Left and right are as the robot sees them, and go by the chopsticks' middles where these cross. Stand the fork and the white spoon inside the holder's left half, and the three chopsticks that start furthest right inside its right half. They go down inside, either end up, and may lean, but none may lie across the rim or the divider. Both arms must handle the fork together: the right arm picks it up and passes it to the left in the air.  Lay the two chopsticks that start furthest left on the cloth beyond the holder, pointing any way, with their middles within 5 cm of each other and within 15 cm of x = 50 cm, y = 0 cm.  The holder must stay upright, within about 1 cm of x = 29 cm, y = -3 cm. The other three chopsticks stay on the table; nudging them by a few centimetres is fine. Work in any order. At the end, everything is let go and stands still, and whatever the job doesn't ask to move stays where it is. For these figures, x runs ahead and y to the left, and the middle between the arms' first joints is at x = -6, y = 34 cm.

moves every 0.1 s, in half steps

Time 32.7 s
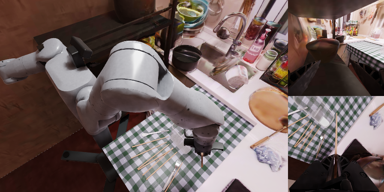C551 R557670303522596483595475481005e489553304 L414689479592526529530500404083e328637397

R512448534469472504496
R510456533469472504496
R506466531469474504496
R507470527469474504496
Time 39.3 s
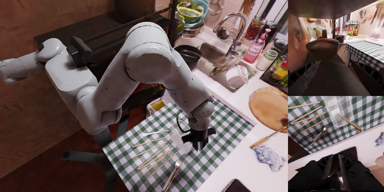C551 R557678308520593469596487523015e498556322 L414689479592526529530500404083e328637397

R495578441550532506500e538536402
R486590432554536504500e537548392
R474600429554540502500e533562385
R460608425554544500500e527574384
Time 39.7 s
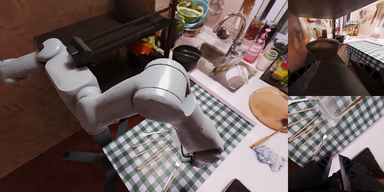C551 R554696296516599504599485492015e504566301 L414689479592526529530500404083e328637397

R446612427552544500500e521586388
R430614427546544501500e512596397
R419612436540544501500e505600406
R408606443534540500500e497600419
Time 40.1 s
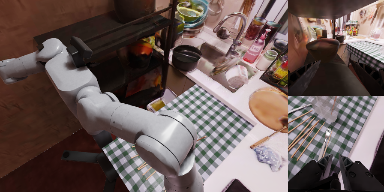C551 R541717283523593530591491460015e507584282 L414689479592526529530500404083e328637397

R405596455528536499500e492596433
R409582465522530503500e490586448
R420566477518524502500e488574462
R438548483512518501500e489556473
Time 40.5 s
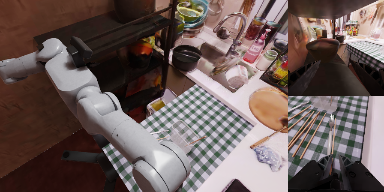C551 R525732276530587539581498442015e505600272 L414689479592526529530500404083e328637397

R459530491506510501500e492534485
R486512496e497514494
R498504498
hold
